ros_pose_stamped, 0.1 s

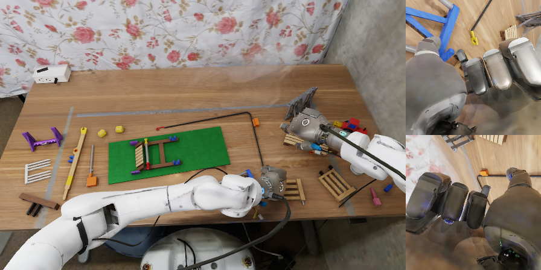R 502 -329 168, 38 -18 -91, -85 -45 -27, 38, tips -46 -142 241, -45 -189 241, -19 -147 138, 2 -149 134, 22 -157 126. L 396 -217 50, 64 22 -73, 33 -94 0, 33, tips -72 148 226, -73 191 227, -35 155 127, -17 158 124, 2 165 116. Camera 33 -8 896, 56 -3 -83, -6 -100 0
right_pose: {position: {x: 0.5018, y: -0.3287, z: 0.1676}, orientation: {x: -0.825, y: 0.521, z: -0.215, w: 0.025}}
right_gripper: {position: 0.0381}
right_thumb: {thumb_x: -0.0463, thumb_y: -0.1415, thumb_z: 0.2405}
right_index: {index_x: -0.0448, index_y: -0.1894, index_z: 0.2415}
right_middle: {middle_x: -0.0186, middle_y: -0.1474, middle_z: 0.1383}
right_ring: {ring_x: 0.0023, ring_y: -0.1493, ring_z: 0.1336}
right_little: {little_x: 0.0223, little_y: -0.1567, little_z: 0.1259}
left_pose: {position: {x: 0.3957, y: -0.2169, z: 0.0498}, orientation: {x: -0.918, y: -0.156, z: -0.360, w: 0.061}}
left_gripper: {position: 0.0329}
left_thumb: {thumb_x: -0.0721, thumb_y: 0.1480, thumb_z: 0.2262}
left_index: {index_x: -0.0731, index_y: 0.1909, index_z: 0.2268}
left_middle: {middle_x: -0.0351, middle_y: 0.1550, middle_z: 0.1273}
left_ring: {ring_x: -0.0167, ring_y: 0.1582, ring_z: 0.1237}
left_little: {little_x: 0.0016, little_y: 0.1647, little_z: 0.1163}

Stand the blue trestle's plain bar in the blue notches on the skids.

right_pose: {position: {x: 0.5017, y: -0.3287, z: 0.1672}, orientation: {x: -0.825, y: 0.522, z: -0.215, w: 0.025}}
right_gripper: {position: 0.0376}
left_pose: {position: {x: 0.3961, y: -0.2169, z: 0.0497}, orientation: {x: -0.918, y: -0.155, z: -0.361, w: 0.061}}
left_gripper: {position: 0.0320}
left_thumb: {thumb_x: -0.0723, thumb_y: 0.1475, thumb_z: 0.2263}
left_index: {index_x: -0.0733, index_y: 0.1914, index_z: 0.2269}
